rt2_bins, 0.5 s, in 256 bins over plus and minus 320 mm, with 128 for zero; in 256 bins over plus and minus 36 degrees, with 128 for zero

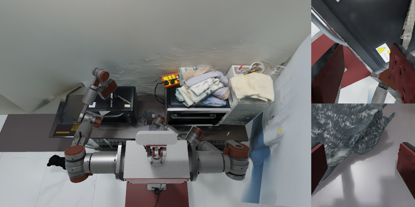R 538 33 54, 60 10 -80, 13 -99 -3, 55. L 566 350 401, -12 -19 -97, 82 -57 1, 35. Camera -156 -1 1618, 48 0 -88, 0 -100 -1

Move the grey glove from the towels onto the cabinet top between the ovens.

0 115 127 146 129 126 131 86 128 128 128 128 128 128 154
